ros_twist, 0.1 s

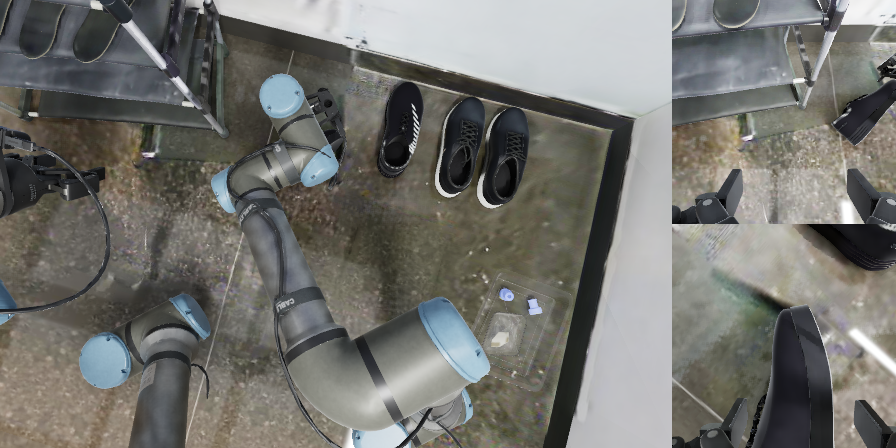R 607 37 123, 7 -9 -99, -75 -66 1, 87. L 374 359 422, 47 -2 -88, 1 -100 3, 88. Camera 336 -112 1079, 9 3 -100, 27 -96 0

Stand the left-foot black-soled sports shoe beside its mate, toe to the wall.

right_twist: {linear: {x: 0.004, y: -0.002, z: -0.032}, angular: {x: 0.04, y: 0.00, z: 0.00}}
right_gripper: {position: 0.087}
left_twist: {linear: {x: 0.000, y: 0.000, z: 0.000}, angular: {x: 0.00, y: 0.00, z: 0.00}}
left_gripper: {position: 0.088}
